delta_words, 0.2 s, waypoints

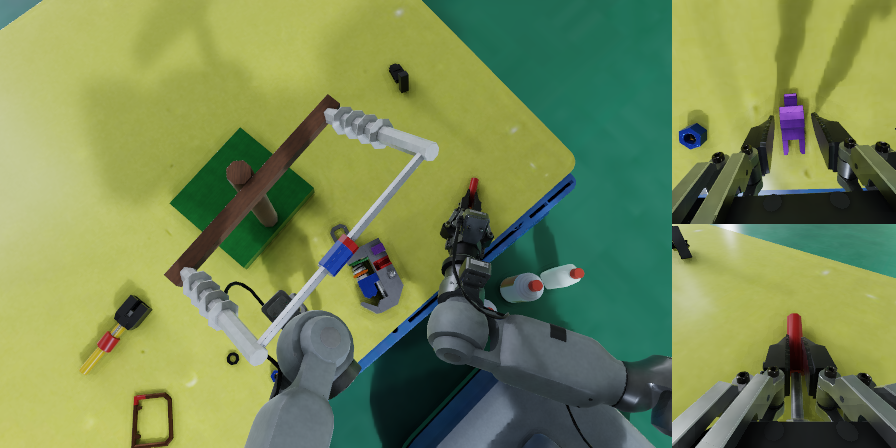R 263 946 241, 26 47 85, 96 -5 -26, 14. L -41 942 -25, -3 100 1, 74 2 67, 34. Camera 957, 0 98 19, 100 0 0

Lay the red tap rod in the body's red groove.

R down 1 tipaway 0 open 12 L away 1 tipaway 0 open 1
